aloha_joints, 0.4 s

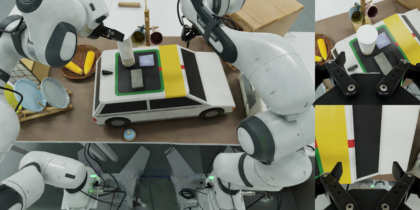R joints -14 -5 30 -91 3 86 10, 487 -200 375, 0 0 -100, 11 -99 0, 87. L joints -15 -35 -10 -118 -8 120 0, 436 144 473, 55 -23 -80, -38 -93 1, 88. Camera -130 -46 979, 48 2 -88, 1 -100 -2
[-0.266, -0.618, -0.181, -2.060, -0.144, 2.101, -0.005, 1.00, -0.241, -0.082, 0.521, -1.581, 0.053, 1.497, 0.183, 0.99]

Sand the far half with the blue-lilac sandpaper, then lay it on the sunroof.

[-0.266, -0.612, -0.181, -2.054, -0.144, 2.100, -0.002, 1.00, -0.241, -0.082, 0.521, -1.581, 0.053, 1.497, 0.183, 1.00]
